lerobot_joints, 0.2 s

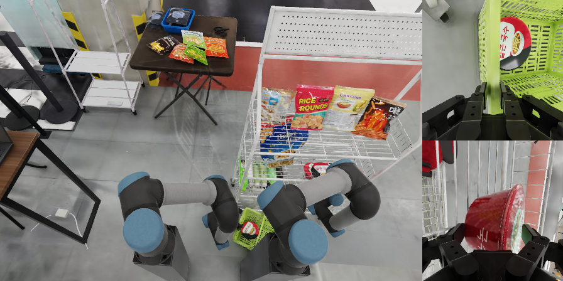R joints -241 18 68 -205 -44 217, 564 -625 431, 79 6 -61, 61 5 79, 79. L joints -244 40 53 -198 -106 -43, 256 -134 188, -15 -35 -93, -36 -85 38, 17. Camera -165 48 1849, 56 2 -83, 6 -100 2
{"right_j1.pos": -241.0, "right_j2.pos": 18.0, "right_j3.pos": 68.1, "right_j4.pos": -204.7, "right_j5.pos": -44.2, "right_j6.pos": 216.9, "right_grip.pos": 93, "left_j1.pos": -244.3, "left_j2.pos": 40.4, "left_j3.pos": 53.0, "left_j4.pos": -198.3, "left_j5.pos": -106.2, "left_j6.pos": -43.5, "left_grip.pos": 20}

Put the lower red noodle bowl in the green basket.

{"right_j1.pos": -241.0, "right_j2.pos": 18.0, "right_j3.pos": 68.3, "right_j4.pos": -204.7, "right_j5.pos": -44.2, "right_j6.pos": 216.9, "right_grip.pos": 84, "left_j1.pos": -244.3, "left_j2.pos": 40.4, "left_j3.pos": 53.0, "left_j4.pos": -198.3, "left_j5.pos": -106.2, "left_j6.pos": -43.5, "left_grip.pos": 0}
